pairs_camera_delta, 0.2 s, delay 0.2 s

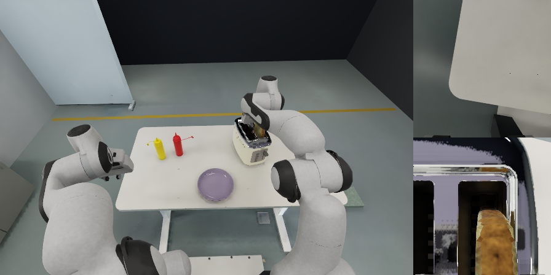R 285 -76 1074, 3 67 74, 96 -21 16, 48. L -398 169 819, 2 68 73, 98 -15 11, 35. Camera 961, -2 -68 -74

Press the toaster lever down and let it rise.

R: position x=+10 y=+20 z=-37 rotation rx=-0.2 ry=-0.1 rz=+0.0 | L: grip=+1
